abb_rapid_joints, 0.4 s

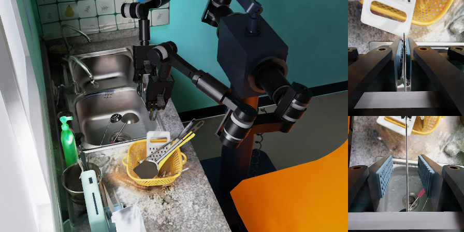R joints 19 75 -64 116 78 -47, 465 -4 232, 11 43 -89, 98 9 17, 34. L joints -22 73 -71 78 -92 30, 464 107 192, 20 -9 -98, 98 9 19, 4. Camera 767 1508 1439, -20 -73 -66, -96 27 0
T_ROB_R: MoveAbsJ [19.1,74.8,-63.8,116.0,78.5,-46.8], vmax, fine, tool0;
T_ROB_R: g_MoveTo 33.9;
T_ROB_L: MoveAbsJ [-22.4,73.5,-70.5,78.0,-92.2,30.1], vmax, fine, tool0;
T_ROB_L: g_MoveTo 3.6;

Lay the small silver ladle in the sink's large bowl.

T_ROB_R: MoveAbsJ [18.3,75.1,-64.2,115.1,77.5,-46.1], vmax, fine, tool0;
T_ROB_R: g_MoveTo 35.7;
T_ROB_L: MoveAbsJ [-22.3,73.5,-70.5,78.0,-92.2,30.1], vmax, fine, tool0;
T_ROB_L: g_MoveTo 0.0;
